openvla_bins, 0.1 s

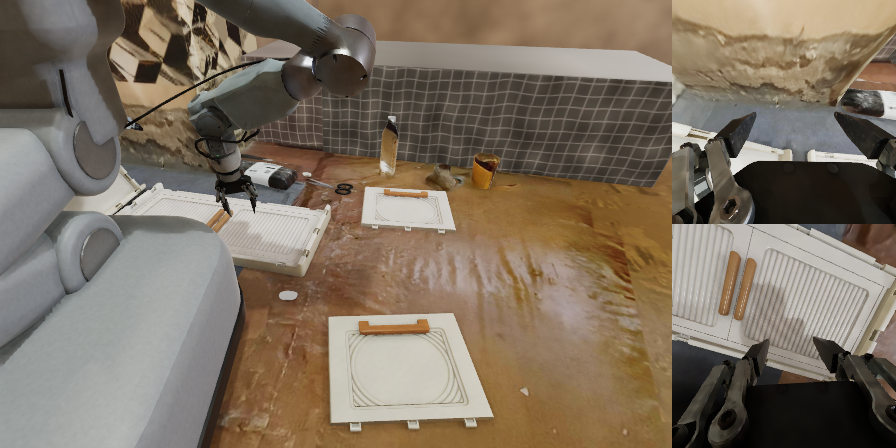R -262 -32 993, 5 72 69, 99 -15 8, 64. L -696 -321 1188, 12 0 99, 99 11 -12, 101. Camera 666, 0 -81 -58

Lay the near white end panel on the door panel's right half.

137 132 122 127 122 123 164 128 128 128 128 128 128 255
